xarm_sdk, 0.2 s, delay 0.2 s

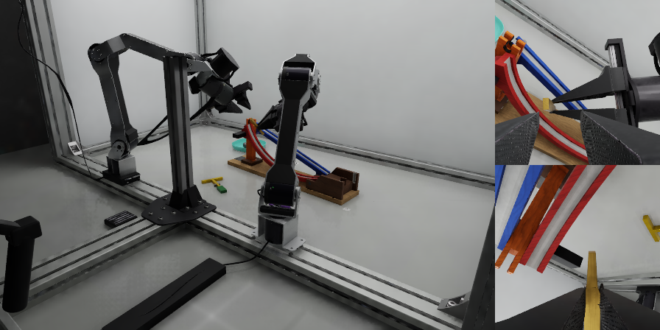R 351 20 182, -25 80 -55, -83 -47 -30, 11. L 291 39 247, 82 -10 -56, 22 -85 48, 33. Camera -594 -693 500, 72 59 -36, 63 -78 0
right.set_servo_cartesian([351.1, 19.9, 181.8, -151.2, 50.9, -37.4])
right.set_gripper_position(108)
left.set_servo_cartesian([291.4, 39.1, 246.8, 139.3, -42.4, 44.9])
left.set_gripper_position(323)

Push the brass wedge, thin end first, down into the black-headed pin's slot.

right.set_servo_cartesian([359.6, 13.0, 191.4, -150.9, 54.2, -39.6])
right.set_gripper_position(0)
left.set_servo_cartesian([291.9, 38.9, 247.3, 139.0, -42.5, 45.5])
left.set_gripper_position(312)
